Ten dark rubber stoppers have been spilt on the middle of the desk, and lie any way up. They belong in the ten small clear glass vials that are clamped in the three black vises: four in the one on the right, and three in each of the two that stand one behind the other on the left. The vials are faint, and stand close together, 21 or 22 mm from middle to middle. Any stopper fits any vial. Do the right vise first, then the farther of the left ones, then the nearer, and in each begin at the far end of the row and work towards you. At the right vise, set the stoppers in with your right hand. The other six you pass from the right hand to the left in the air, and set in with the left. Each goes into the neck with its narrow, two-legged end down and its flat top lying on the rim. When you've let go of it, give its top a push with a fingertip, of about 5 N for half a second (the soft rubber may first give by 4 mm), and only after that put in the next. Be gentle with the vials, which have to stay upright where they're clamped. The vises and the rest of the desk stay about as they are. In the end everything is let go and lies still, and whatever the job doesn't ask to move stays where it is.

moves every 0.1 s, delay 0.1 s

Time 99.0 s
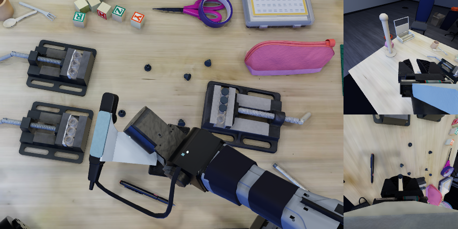C570 R506693302486592537519466592015 L389662299439534571576500566033

R510475523513522524500
R509475524513522524500
R510475525513522524500
R511474525513522524500
R512474526514522524500
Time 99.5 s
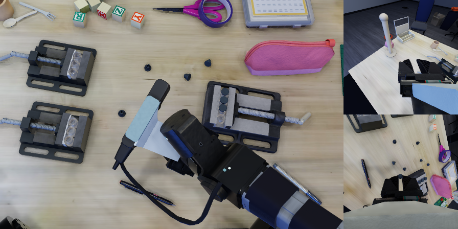C570 R516689306478583552552465578015 L389662299439534571576500566033

R513473526515521524500
R514473526515521524500
R515471527516522524500
R515470527516522525500
R516470527517522525500
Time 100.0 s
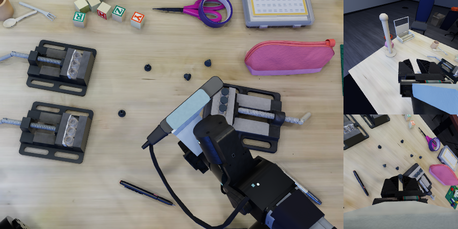C570 R524686311476572565576473559015 L389662299439534571576500566033

R518470528517522525500
R518470528518522524500
R519469528518522524500
R519469528519521524500
R522468529520522524500
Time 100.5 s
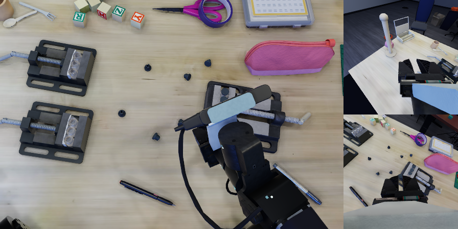C570 R533685316480560577593487534015 L389662299439534571576500566033

R521473526519519521500
R518476523517516518500
R515477520516514515500
R509475518515510512500
R506476516513507509500
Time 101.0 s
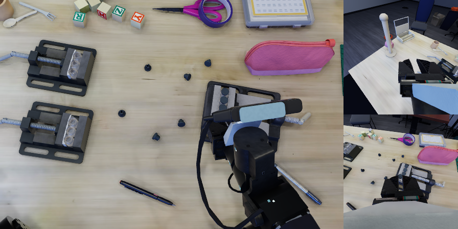C570 R540687320486552584598499517015 L389662299439534571576500566033

R506478514512506507500
R505482512511506506500
R504486510509505505500
R504487510509505505500
R504486511509505504500
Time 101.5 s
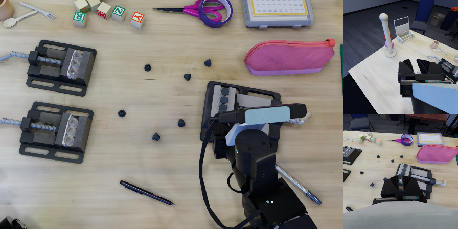C570 R541688320487551585599501515015 L389662299439534571576500566033

R504484511509505504500
R504481512509504504500
R503479512510504504500
R503480512509504504500
R502480511509504504500
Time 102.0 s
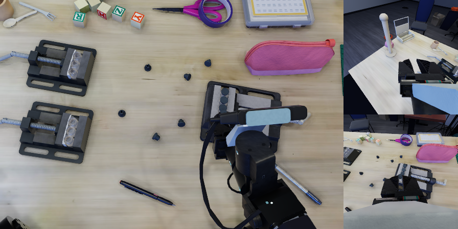C570 R541688320487550586599502514015 L389662299439534571576500566033

R502480511509504504500
R502481510509503504500
R502484508507502503500
R501489506505502502500
R500494503
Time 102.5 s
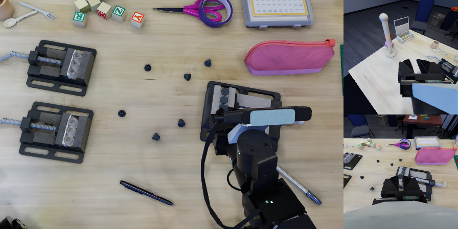C570 R542685323488545589599504511015 L389662299439534571576500566033

R499497501
hold
hold
R499502499
R500502499
hold
hold
R499502499
R499502499
R500502499
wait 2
R500502499
R500502499
R500502499
R499509499497499499500
R499515498495499498500
R499512498496499498500
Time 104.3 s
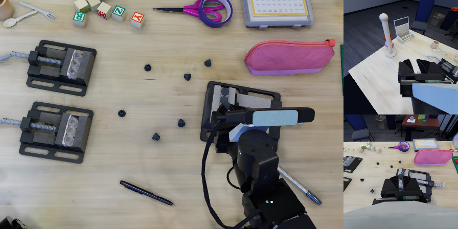C570 R542685323490544589599504509015 L389662299439534571576500566033

R499512498495499498500
R499510499496499499500
R499509499496499499500
R498506499497499499500
R497506499498499499500
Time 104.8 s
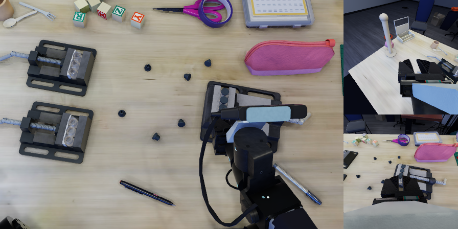C570 R543690323491550586600502509015 L389662299439534571576500566033

R498506499497499499500
R498507499497499499500
R498506500497499499500
R498505500497499499500
R498503500
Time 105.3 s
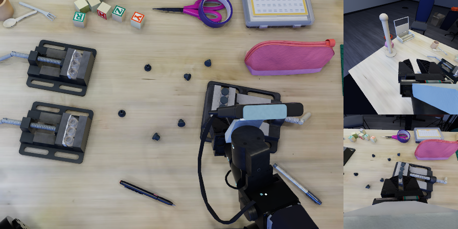C570 R543694322492554584600501509015 L389662299439534571576500566033

R498499501
R497497501
R498497501
R498497501
R498497501
R498497501
R498497501
R498497501
R498497501
R498496502
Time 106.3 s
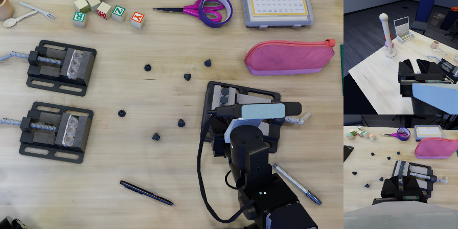C570 R543694322492555583600500509015 L389662299439534571576500566033

R498496502
R498496502
R499497502
hold
hold
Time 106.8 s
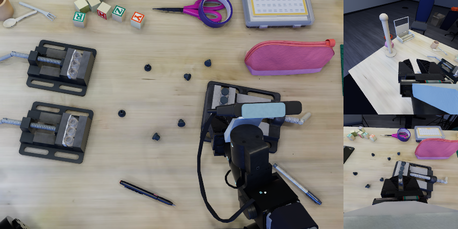C570 R542694322492555583600501509015 L389662299439534571576500566033

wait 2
R500501500
R500503500499500499500
R500505499
R500506499498500499500
R500505499
R500505499498500499500
R499503499
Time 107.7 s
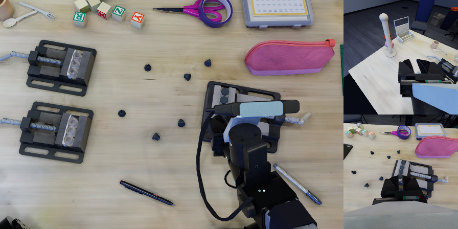C570 R543696322492557582600500509015 L389662299439534571576500566033

R499502500
hold
hold
hold
hold
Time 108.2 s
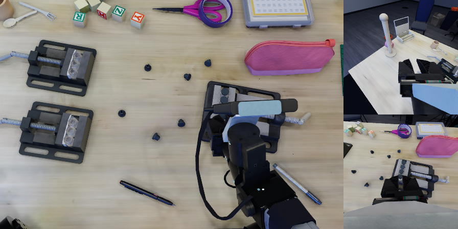C570 R542696322492558581599500510015 L389662299439534571576500566033

hold
hold
hold
R502500500501500500518
R502500500500500500518
R502500500500500500511
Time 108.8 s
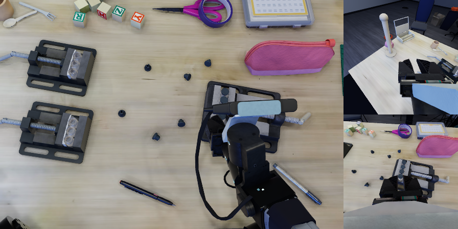C570 R542696322492558581599500510031 L389662299439534571576500566033

hold
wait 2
R499493501503500501500
R499485502506500502500
R499487502506500502500
R500493501503500501500
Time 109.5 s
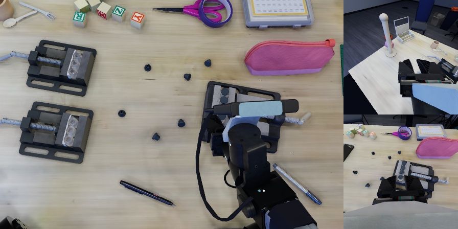C570 R542693322491554583599501510032 L389662299439534571576500566033

hold
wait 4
R494501499500498500500
R489500499500496500500
R485501499499495499500
R482502499498494499500
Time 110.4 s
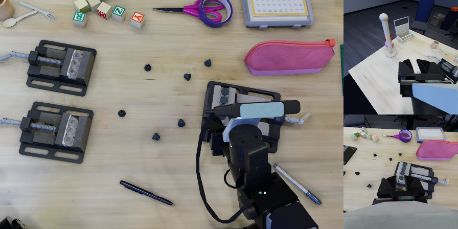C570 R540693322490555583599501512032 L389662299439534571576500566033

R488504500497496499500
R495503503498499499500
R498502504498500499500
R499502504
R499501502498500499500
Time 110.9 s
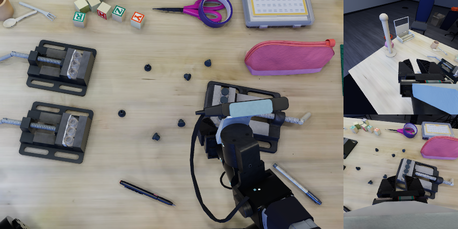C570 R538697321488559580599499516032 L389662299439534571576500566033

R500504500497500499500
R500506498496500499500
R501509496495500498500
R500509496495499498500
R501509496495500498500
R501508496495500498500
R501508496495500499500
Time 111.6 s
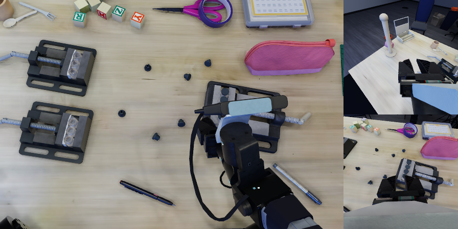C570 R538697321488560579599499516032 L389662299439534571576500566033

R501508496496500499500
R501509496496500499500
R500509496495500499500
R501509496495500499500
R501509496496500499500
R502514491493500498500
R504521486489499496500
R504521487489499496500
R504521487489499496500
R502512492494499498500
